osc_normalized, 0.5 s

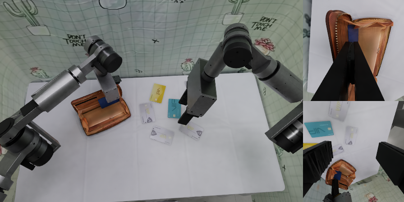R 420 -103 192, -23 28 -93, -94 16 29, 69. L 543 161 90, 0 5 -100, -91 -41 -2, 0. Camera 190 14 832, 39 -2 -92, -5 -100 0

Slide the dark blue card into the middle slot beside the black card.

[0.000, 0.000, 0.000, 0.000, 0.000, 0.000, -0.93, 0.003, 0.005, -0.032, 0.000, 0.000, 0.000, 1.00]
